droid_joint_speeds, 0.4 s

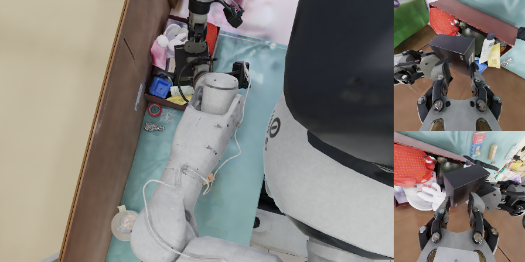R joints 41 -30 -74 -102 -145 20 -32, 338 -256 217, 0 58 -81, -36 76 54, 42. L joints 12 -90 15 -95 94 -40 -39, 315 -189 216, 34 -48 -81, -13 83 -55, 41. Camera 233 123 1148, 4 -15 -99, -97 -24 0

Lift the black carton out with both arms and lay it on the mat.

[-0.11, -0.12, 0.12, -0.19, 0.06, -0.25, 0.25, 0.67, -0.07, 0.30, 0.08, -0.29, 0.08, 0.02, 0.04, 0.66]
